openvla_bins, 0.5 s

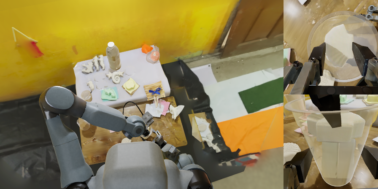R 17 232 1251, -73 -47 50, 66 -68 32, 69. L 16 209 1205, 16 22 96, 69 67 -27, 40. Camera 1285, 0 -42 -91

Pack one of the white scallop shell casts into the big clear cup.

128 128 128 128 128 128 71 128 128 129 127 128 128 0
